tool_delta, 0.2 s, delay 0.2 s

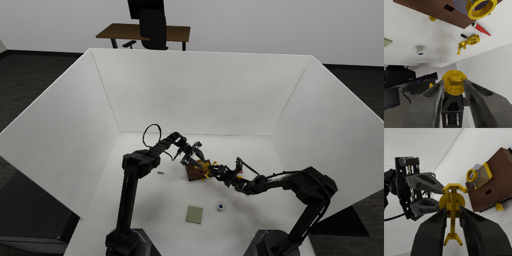R 122 780 465, -69 34 63, 40 91 -6, 18. L 77 781 494, 70 60 -37, 60 -22 77, 27. Camera 943, 2 72 70, 100 -3 0

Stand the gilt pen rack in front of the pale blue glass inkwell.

R500500500500500500487 L499502462498501500499
